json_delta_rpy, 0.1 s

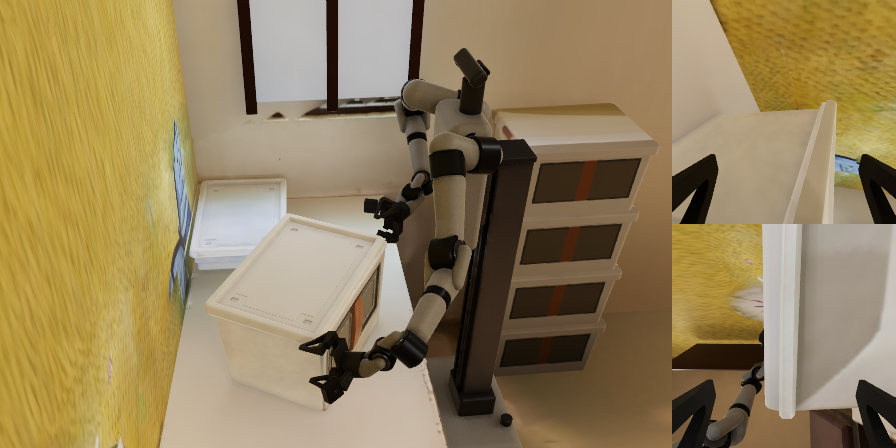R 226 12 272, 70 72 -1, 0 -1 -100, 89. L 459 525 273, 88 -39 -29, 22 -21 95, 89. Camera 504 1585 1381, -8 -82 -56, -100 10 0

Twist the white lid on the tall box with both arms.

{"right": {"position": {"x": 0.8, "y": 2.5, "z": 1.2}}, "left": {"position": {"x": 5.9, "y": -6.1, "z": 2.4}, "rotation": {"roll": -1.5, "pitch": -1.8, "yaw": 0.1}}}
